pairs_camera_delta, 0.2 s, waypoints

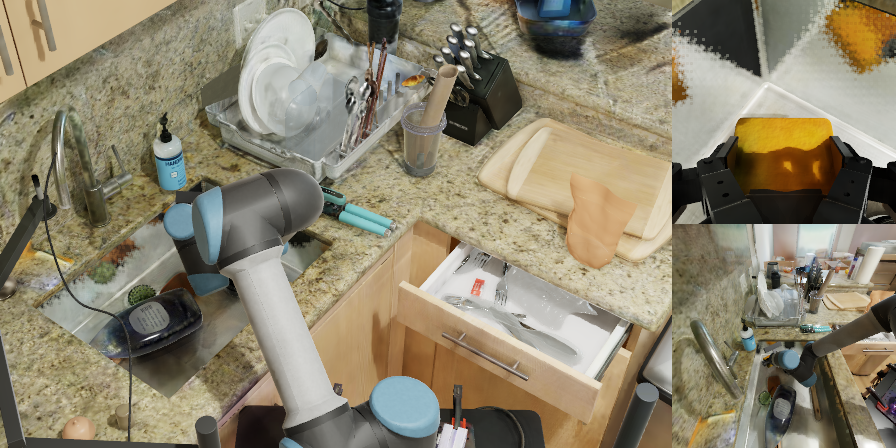R -304 21 2160, 4 9 99, 100 5 -5, 64. Camera 1563, 0 -73 -68

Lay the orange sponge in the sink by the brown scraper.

position x=+6 y=+1 z=+5 rotation rx=-0.2 ry=+0.8 rz=+0.4 grip=-40
